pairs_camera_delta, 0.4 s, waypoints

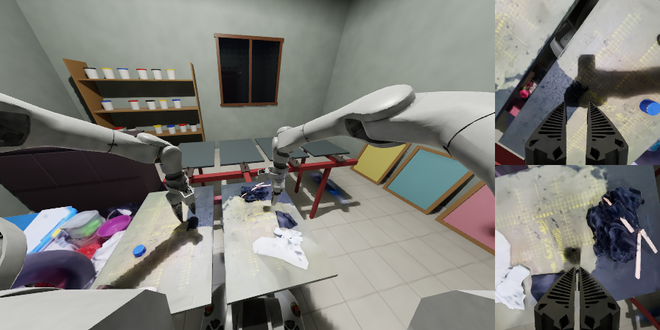R 141 206 755, -1 86 51, 7 -51 86, 6. L -290 243 667, -3 85 53, -66 38 -65, 52. Base. Camera 591, 0 -87 -50

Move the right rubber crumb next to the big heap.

R: position x=-48 y=+5 z=-15 rotation rx=+0.3 ry=+0.3 rz=-0.2 grip=-5 | L: position x=+8 y=+20 z=+7 rotation rx=-0.4 ry=+3.5 rz=+2.1 grip=-8 | base forward=+0 left=+0 turn_left=+0.0
